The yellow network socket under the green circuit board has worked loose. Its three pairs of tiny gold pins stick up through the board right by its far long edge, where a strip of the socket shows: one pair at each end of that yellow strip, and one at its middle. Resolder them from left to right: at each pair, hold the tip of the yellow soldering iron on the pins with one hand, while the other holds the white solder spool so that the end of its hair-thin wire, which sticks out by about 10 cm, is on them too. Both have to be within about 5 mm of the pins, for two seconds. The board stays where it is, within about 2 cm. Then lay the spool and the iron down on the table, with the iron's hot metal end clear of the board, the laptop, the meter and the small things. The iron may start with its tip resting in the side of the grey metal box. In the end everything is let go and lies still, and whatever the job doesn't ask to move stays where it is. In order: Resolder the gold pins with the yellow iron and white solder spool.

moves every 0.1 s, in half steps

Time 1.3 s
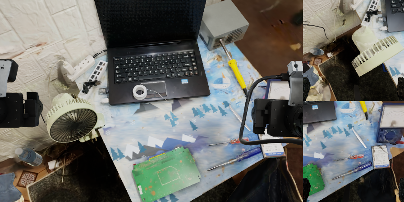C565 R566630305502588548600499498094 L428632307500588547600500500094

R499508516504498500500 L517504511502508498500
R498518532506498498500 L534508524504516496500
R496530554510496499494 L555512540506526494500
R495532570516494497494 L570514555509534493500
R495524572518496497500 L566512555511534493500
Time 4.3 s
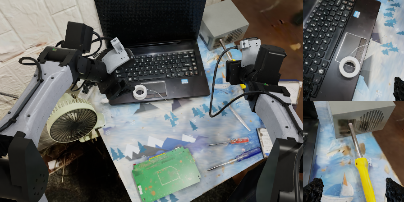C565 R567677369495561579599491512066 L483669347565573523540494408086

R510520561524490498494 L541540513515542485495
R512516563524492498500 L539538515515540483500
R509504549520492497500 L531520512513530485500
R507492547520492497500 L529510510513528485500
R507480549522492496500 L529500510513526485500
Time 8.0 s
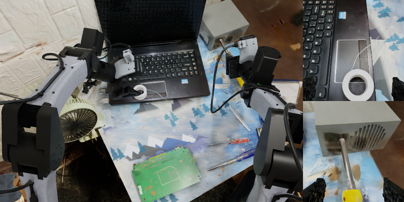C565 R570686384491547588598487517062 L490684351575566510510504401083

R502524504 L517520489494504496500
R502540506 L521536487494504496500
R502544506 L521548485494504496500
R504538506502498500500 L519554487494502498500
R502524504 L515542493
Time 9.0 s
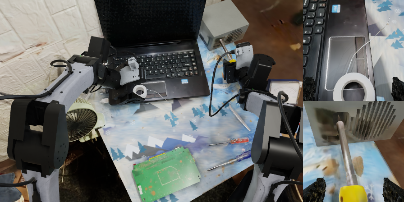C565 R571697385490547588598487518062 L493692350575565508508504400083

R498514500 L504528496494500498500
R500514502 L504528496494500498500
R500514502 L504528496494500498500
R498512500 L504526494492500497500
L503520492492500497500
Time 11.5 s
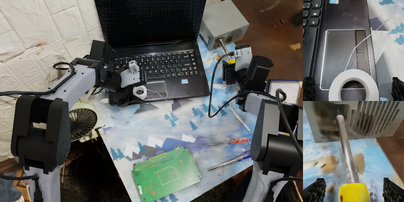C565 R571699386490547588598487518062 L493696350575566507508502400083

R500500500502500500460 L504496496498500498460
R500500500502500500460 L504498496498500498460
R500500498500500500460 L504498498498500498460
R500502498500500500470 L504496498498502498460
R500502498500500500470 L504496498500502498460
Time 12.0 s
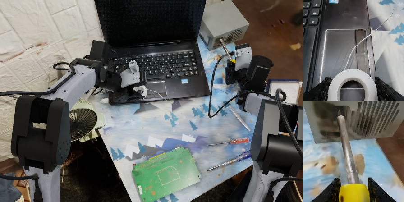C565 R571699386490546588598487518031 L493696350575566507508502400047

R500502498500500500470 L504496498500502498460
L504496498
L504496498
L504496498
L504496498
L504496498
L504496498
L502496500
hold
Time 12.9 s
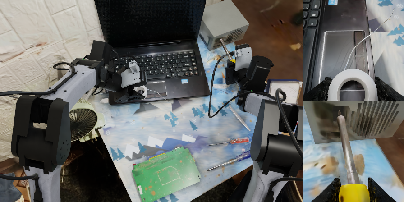C565 R571699386490546588598487518031 L493696350576565507508501400047

hold
hold
R500500494498502500490 L502478500
R501496488 L504460498
R504492476496506500490 L509432491498492500490
R504490466492510499490 L513408481496486502490
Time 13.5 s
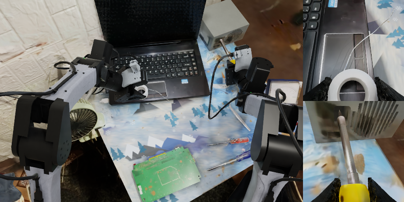C565 R571699384490545589597486518031 L494694350576565506508500400047

R506488464492510499490 L512402477498484502490
R509482459492514499490 L509402461496472506490
R513476451492520499490 L506420448491458509490
R506458438490518499490 L502440442487448513490
R497438434490514497490 L505442454493442514490
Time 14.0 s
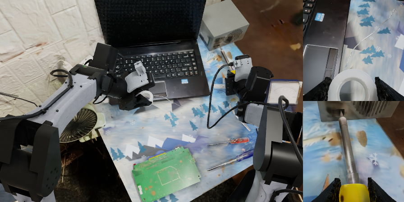C565 R571701373495552585598487514031 L499683337572568510523490403047

R495432458496510498490 L499448486501452510490
R484418465500504496490 L492452493503452508490
R477414462500498496490 L488458493503450508490
R473422456 L487464487503454510490
R467420450496492494490 L491456483505454508490
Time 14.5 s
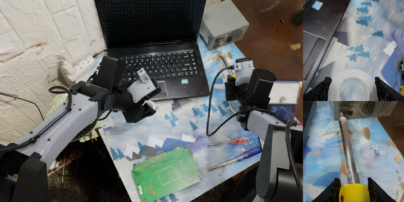C565 R567691364495555583598487515031 L500680328565574520544485411047

R464422445495486492490 L489452483505452508490
R462434441493484491490 L483460483505452508490
R457444433489478491490 L481460481505450508490
R449456424485470491490 L478466476503448508490
R447466426485470491490 L475468478505450508490
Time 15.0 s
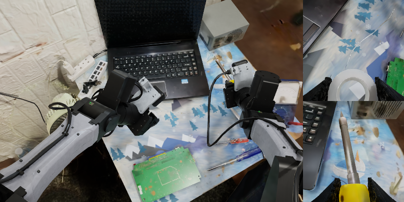C565 R562683353489560579595483526031 L501677319555578528562484423047

R443470420483466491490 L472470474503448508490
R440474416481464491490 L468474468501444508490
R447478426482466493490 L466478472501450508490
R447478422482466493490 L462482467501448510490
R444482414480464493490 L458484463499444512490
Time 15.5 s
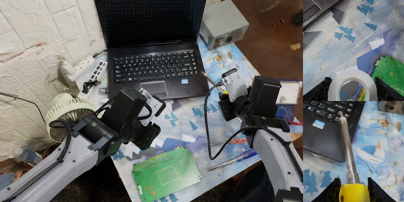C565 R554680341479569570588482544031 L501675310546582535577483439047

R449482420482468495490 L458486467501448510490
R446480416480466493490 L454486463501446510490
R444482410478464492490 L449490460501444510490
R450482416480466495490 L452490467501448510490
R448476414480466495490 L452490463501446510490
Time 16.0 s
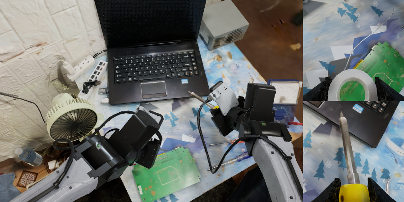C565 R546679327471577556577484561031 L500676299533587537589484458047

R448474410480464495490 L448490462501442512490
R451472420484468495490 L450488466503448512490
R450466418484466495490 L446488464503446512490
R450464414482464493490 L444486462503444512490
R455464423484468495490 L450482468507450511490
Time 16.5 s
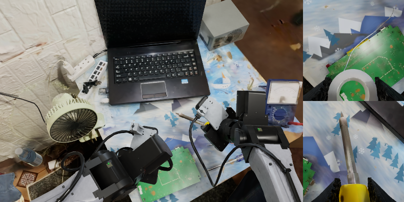C565 R538679314466585541563489577030 L497678287519592535597488479047

R454462419482468495490 L452478467507448509490
R454464413480468493490 L452476467507444509490
R458466419482470495490 L456472473510448507490
R463482423486478495490 L457484477512452507490
R471496432490484495490 L459498483514456507490
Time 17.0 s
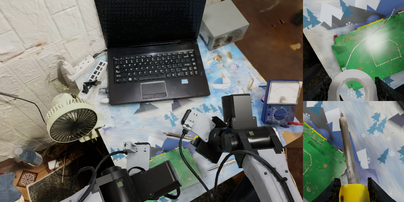C565 R529677303462588527548494588030 L494679276507594533600492502047

R472504438490488495490 L461506485514462507490
R484510445490494495490 L462508495513468509490
R491514457490498495490 L460514503513476511490
R494512466492502495490 L463516511515482511490
R494510472496504496490 L465520514515488511490
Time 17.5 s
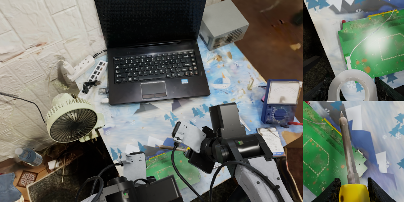C565 R525681296461590521542497591030 L493683271502595531599493514047

R495504480 L471516516517490509490
R497500484500506498490 L479512519520492505490
R497498488 L485508521520492503490
R495500488 L486508523520492501490
R495500486 L488506525520494501490
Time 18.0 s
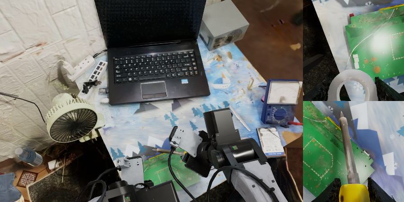C565 R523684294462590520542497591030 L491687270500595531599495515047

R499496488 L488502525520494503490
R503490490 L488496527520494503490
R505488492 L488492527520494503490
R505488490 L486490527520494503490
R505488490 L486490527520494503490
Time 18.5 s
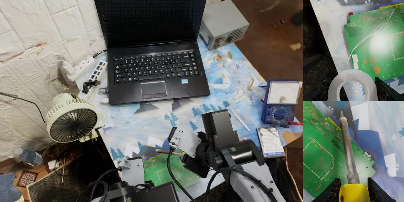C565 R523685294462590521542497591030 L491688269500595531599495515047

R505488488 L486490527520494503490
R505488490 L486490527520494503490
R505488488 L486490527520494503490
R505488488 L486490527520494503490
R505488488 L486492525518496503490
R505488490 L489492519516496503490
R505488490 L493490516512498501490
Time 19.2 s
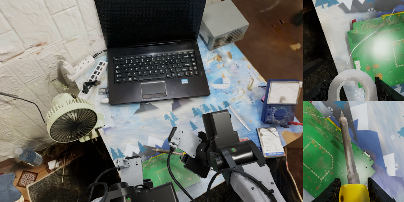C565 R523684294462590522542496590030 L490688271498594535599496516047

R503492488 L495490514510498499490
R503494488 L495490512508498499490
R503494488 L495490512508498499490
R503494488 L495490512508498501490
R503494488 L495490512508500501490
R503494488 L495490512508500499490
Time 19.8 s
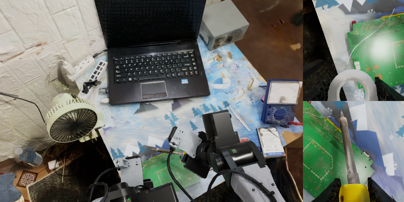C565 R523684294462590523543495590030 L490688272498593536599496517047

R503496488 L495490512508500499490
R503498490 L495490512508500501490
R503500492 L495490512508500501490
R502500494 L495488512508500501490
R502500494 L495488510508500501490
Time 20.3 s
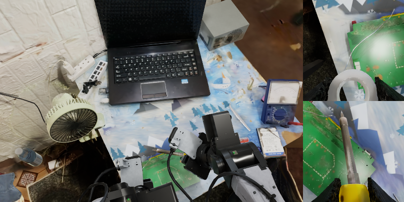C565 R523684293463590522544496590030 L490688272498593536599496517047

R500500496 L495488510506500498490
R500500496 L495490510506500498490
R500500496 L495490510506500500490
R502500496 L495490510506500498490
R502500496 L495490510506500498490
L495490510506500498490
L495488510506500498490
L495490510506500498490
L497490510506500500490
L497490508506500500490
L497492508506500500490
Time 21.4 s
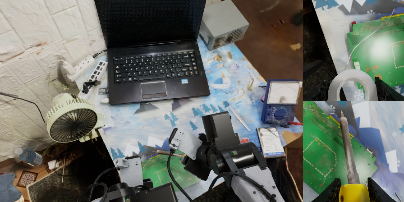C565 R523684293463591521544497590030 L490688272498593536598495517047

L497492508506500500490
L495492510506500500490
R500496502 L495492510
R500496502 L495492510
R500496502 L497492508
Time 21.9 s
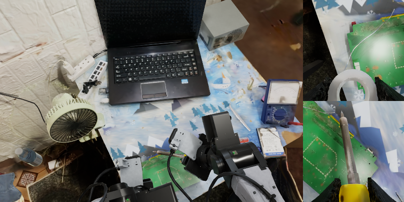C565 R523684293463591521544497590030 L490688272498593537598495517047

R500496504 L497492508
R500496504 L498492506
R500496504 L498492506
R500496504 L498492506
R500496504 L498492506
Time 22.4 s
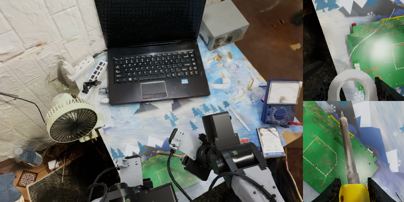C565 R523684293463591521544497590030 L490688272498593537598495517047

R500496504 L498494506
R500496504 L498494504
R500496504 L498496502
R500496504
R498498504
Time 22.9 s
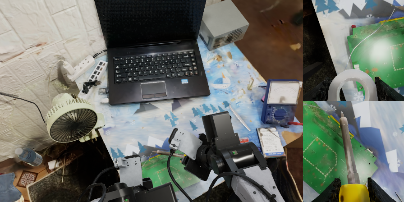C565 R523684293463591521544497590030 L490687273499592539598495517047

R498498502
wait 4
R498506494498498500490 L496508494498502504490
R495512488496496500490 L495514490497504508490
R495512488 L495514490497504508490
R493516483496496500490 L493518487497504508490
R495520480494494498490 L491520487497504510490
R496522478494494498490 L491522487495504512490
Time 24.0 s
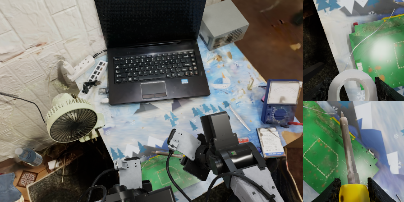C565 R522684292463591521542497591030 L489688271498592539599496515047

R498526476492496497490 L493520487495504510490
R498528474492496497490 L493522487495504512490
R500528474490496497490 L491522487495504512490
R500528476492496497490 L493522489495504512490
R502524478492498497490 L491520491497502510490
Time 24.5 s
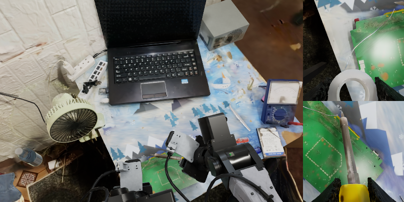C565 R522685291463591519541498591030 L489689270496592538599498513047

R502524478492498497490 L493518491497502510490
R501522480492498497490 L492516493497502508490
R503522480492498497490 L494514496497502508490
R503522480492498497490 L494514496497502508490
R503522482492498497490 L496512496498500506490
R503522480492498497490 L496512496498500506490
R503522480492498497490 L496512496498500506490
R503522480492498497490 L496512496498500506490
R503522482492498497490 L496512496498500506490
R503522480492498497490 L496510496498500506490
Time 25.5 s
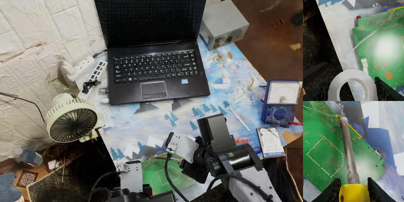C565 R522685290463591518540498592030 L488691269495593538599501512047

R503520484494498500490 L496508498
R501518486 L496504498
R501516486 L498502498
R501514488
R501514488
R501514488
R501512490
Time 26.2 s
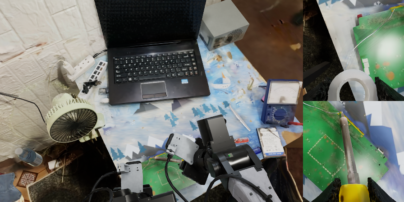C565 R522686290463591517540499592030 L488691269494593537599502512047

R501512490
R501512490
R501512490
R501512490
R501512490
R499508492
